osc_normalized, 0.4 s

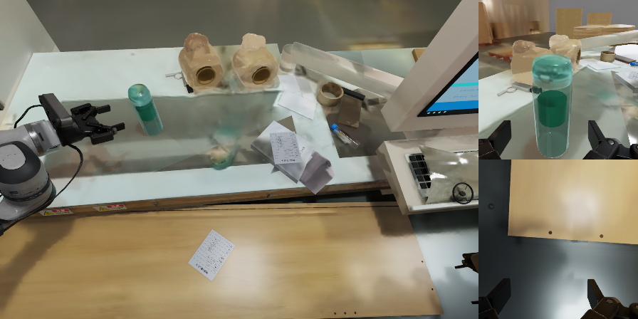R 175 -627 80, 0 10 -99, 100 -1 0, 88. L 726 360 262, 56 -77 -30, -81 -59 0, 88. Camera 174 53 893, 50 -7 -86, -10 -99 3

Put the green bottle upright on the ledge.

[0.000, 0.000, 0.000, 0.000, 0.000, 0.000, -0.99, -0.001, 0.000, -0.002, 0.000, 0.000, 0.000, -1.00]
